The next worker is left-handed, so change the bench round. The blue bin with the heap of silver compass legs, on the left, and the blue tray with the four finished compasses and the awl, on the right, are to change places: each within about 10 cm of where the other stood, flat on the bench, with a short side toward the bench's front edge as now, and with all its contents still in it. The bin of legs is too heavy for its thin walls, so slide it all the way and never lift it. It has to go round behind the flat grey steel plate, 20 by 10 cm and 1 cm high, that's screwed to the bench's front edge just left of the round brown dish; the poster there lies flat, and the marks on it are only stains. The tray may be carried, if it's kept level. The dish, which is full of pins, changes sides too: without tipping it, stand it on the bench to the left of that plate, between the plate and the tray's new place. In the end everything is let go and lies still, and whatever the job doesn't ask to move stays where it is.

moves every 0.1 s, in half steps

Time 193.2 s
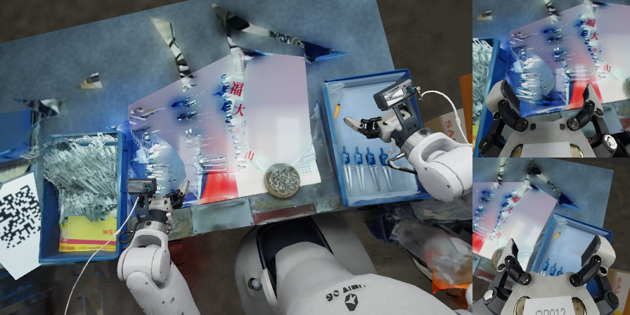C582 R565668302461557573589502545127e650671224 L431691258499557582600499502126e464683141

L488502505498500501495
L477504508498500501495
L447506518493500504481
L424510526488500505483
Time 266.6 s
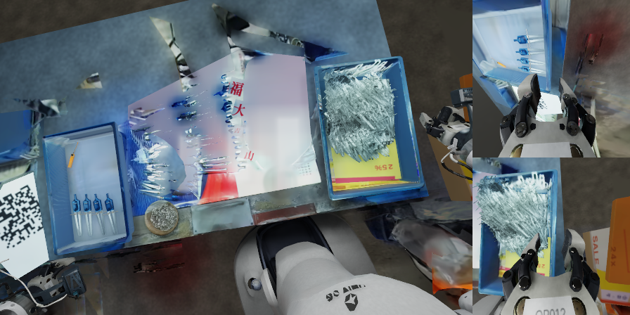C582 R615687299485570570599510510044e652679192 L362693196509592538519536409036e420597145

hold
hold
hold
hold
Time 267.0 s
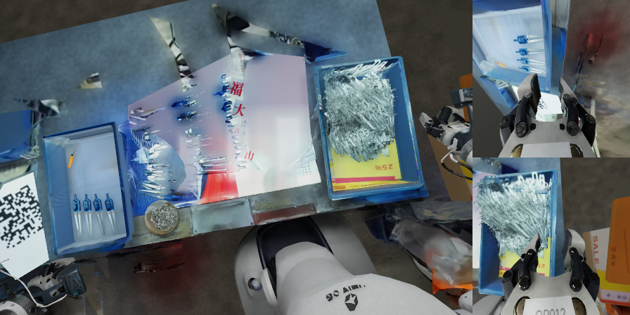C582 R615687299485570570599510510044e652679192 L362693196509592538519536409036e420597145

done
